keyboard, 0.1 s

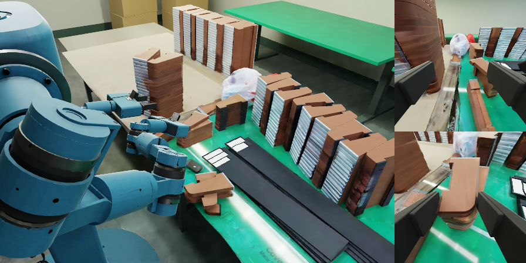R -63 704 1026, 44 52 74, 86 0 -51, 50. L -201 615 1079, 79 21 57, 59 -1 -81, 72. Camera 801, 0 58 82, 100 0 0

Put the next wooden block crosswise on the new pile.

R> a1 r1 w1 x20
